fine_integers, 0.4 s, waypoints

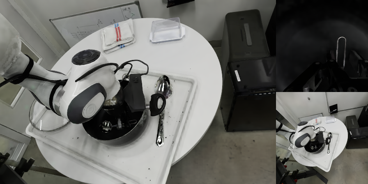R 504 -119 22, -3 0 -100, -82 -58 2, 32. Camera 358 -449 615, 38 48 -79, 48 -83 -27
50442,-11948,2203,27781,-14393,-432,3218

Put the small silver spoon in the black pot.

50668,-11722,2619,28124,-13916,-159,3215
